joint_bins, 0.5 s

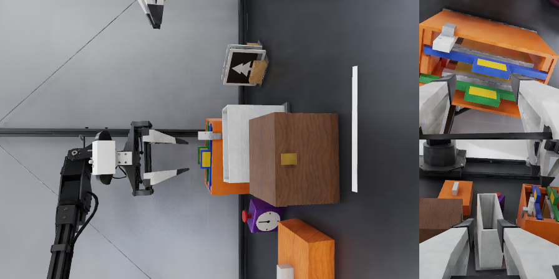R joints -68 -12 60 -75 -71 36, 185 -187 226, 2 100 -7, 100 -2 7, 20. L joints 38 33 -33 -6 92 122, 295 49 178, -9 -4 -99, -11 99 -3, 48. Camera -297 11 227, 98 1 -17, -17 0 -98

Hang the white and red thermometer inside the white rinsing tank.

128 128 128 128 128 128 86 131 123 141 109 110 64 202
